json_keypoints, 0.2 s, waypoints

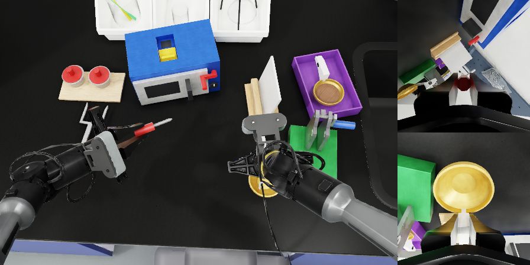R 275 -85 101, 44 5 -90, -13 99 -1, 16. L 306 179 163, 63 -70 -34, 69 30 65, 15. Camera 0 3 845, 41 7 -91, 5 -100 -5
{"right": {"points": [222.8, -91.2, 208.4, 277.6, -102.9, 100.8, 272.9, -67.3, 100.5]}, "left": {"points": [230.9, 263.4, 203.6, 318.1, 184.2, 174.8, 293.6, 173.5, 151.8]}}

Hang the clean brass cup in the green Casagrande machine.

{"right": {"points": [189.4, -156.5, 206.0, 252.8, -151.6, 103.8, 247.6, -132.1, 103.4]}, "left": {"points": [231.9, 260.1, 202.8, 313.0, 177.8, 169.0, 299.1, 171.9, 155.9]}}
